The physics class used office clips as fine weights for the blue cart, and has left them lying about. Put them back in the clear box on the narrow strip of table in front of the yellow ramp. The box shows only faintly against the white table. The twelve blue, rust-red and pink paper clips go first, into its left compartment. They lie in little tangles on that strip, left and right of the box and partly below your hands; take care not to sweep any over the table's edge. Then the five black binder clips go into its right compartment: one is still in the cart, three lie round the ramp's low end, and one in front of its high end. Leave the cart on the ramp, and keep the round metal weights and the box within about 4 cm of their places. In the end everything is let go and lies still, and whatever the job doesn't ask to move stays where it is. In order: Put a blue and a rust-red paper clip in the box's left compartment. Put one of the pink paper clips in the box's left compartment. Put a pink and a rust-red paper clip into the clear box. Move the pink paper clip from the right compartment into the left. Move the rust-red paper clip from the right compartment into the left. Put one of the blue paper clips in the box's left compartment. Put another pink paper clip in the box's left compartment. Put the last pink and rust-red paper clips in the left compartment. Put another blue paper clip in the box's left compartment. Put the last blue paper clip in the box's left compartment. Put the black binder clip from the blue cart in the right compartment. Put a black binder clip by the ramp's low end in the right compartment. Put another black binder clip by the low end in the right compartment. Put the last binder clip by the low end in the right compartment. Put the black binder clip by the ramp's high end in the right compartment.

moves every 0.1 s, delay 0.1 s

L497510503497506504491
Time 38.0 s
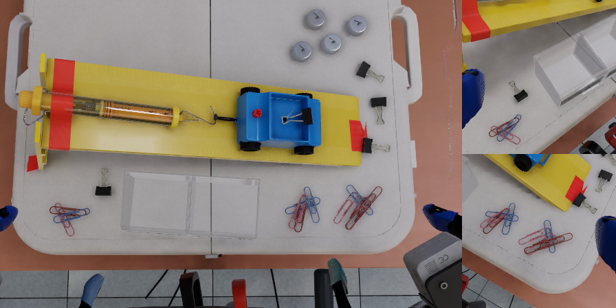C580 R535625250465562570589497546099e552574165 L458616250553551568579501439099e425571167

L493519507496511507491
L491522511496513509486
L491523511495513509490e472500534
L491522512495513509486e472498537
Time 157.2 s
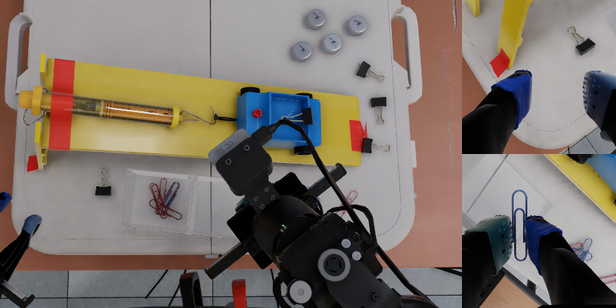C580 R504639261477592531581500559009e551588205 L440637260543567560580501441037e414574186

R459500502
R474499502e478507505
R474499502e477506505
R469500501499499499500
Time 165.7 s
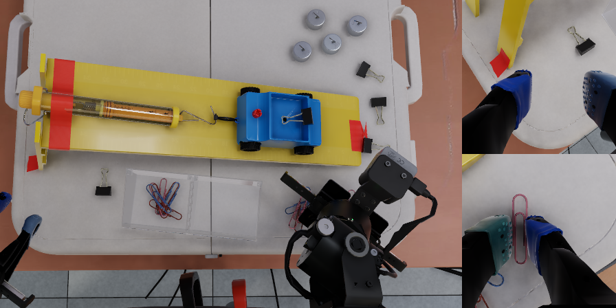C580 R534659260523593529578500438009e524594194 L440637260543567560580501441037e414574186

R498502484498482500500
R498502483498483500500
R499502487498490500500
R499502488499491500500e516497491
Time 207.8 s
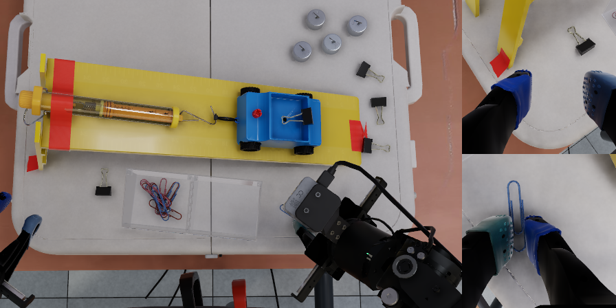C580 R520658256457584533563501578008e563580205 L440637260543567560580501441037e414574186

R497503488496517498500
R496502489497517499500
R496502489497517499500
R496502489497517499500
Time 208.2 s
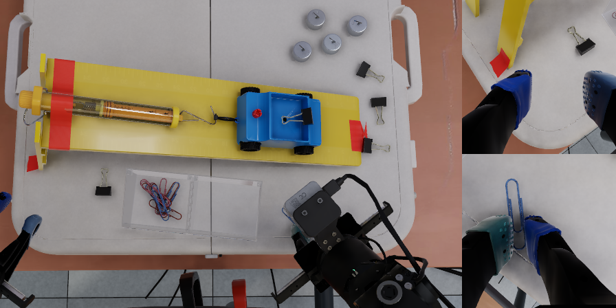C580 R520658253470586542582501557007e562582200 L440637260543567560580501441037e414574186

R495502489496517500500
R495502489496517500500
R495501489497517499500
R495501491498510499500
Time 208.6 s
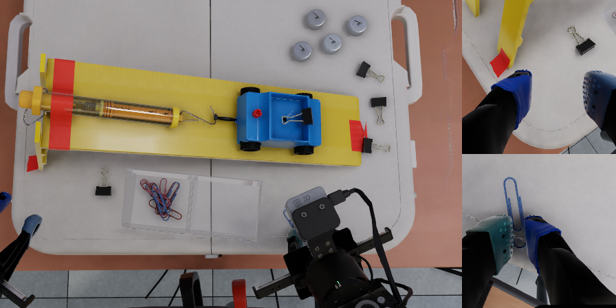C580 R520658251483587546594500535007e559584196 L440637260543567560580501441037e414574186

R496502493498502500500
R498502496
R499501497
R499501497
R499501497
R499501498
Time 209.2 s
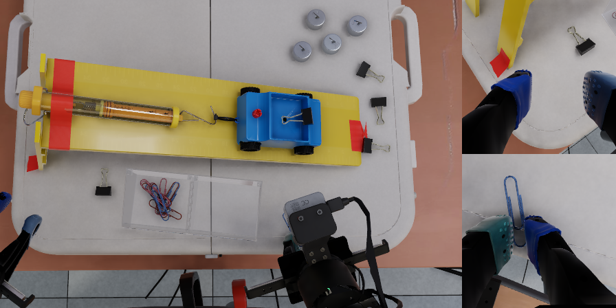C580 R519658250486588546596500529007e558585194 L440637260543567560580501441037e414574186

R499501498
R499501498
hold
R499501498
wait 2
R500501494
R500500489
R501501490
R502501495
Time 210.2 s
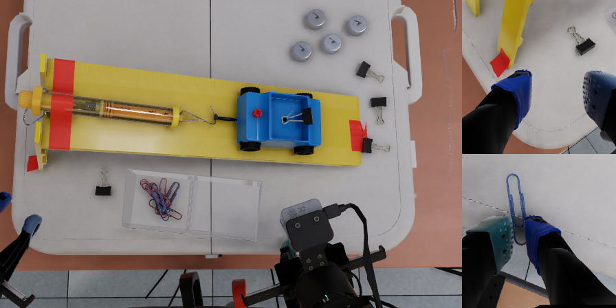C580 R518658248485588545596501530007e558585194 L440637260543567560580501441037e414574186

R503498501
R504496502
R504496503500501500512
R504497505501501500512
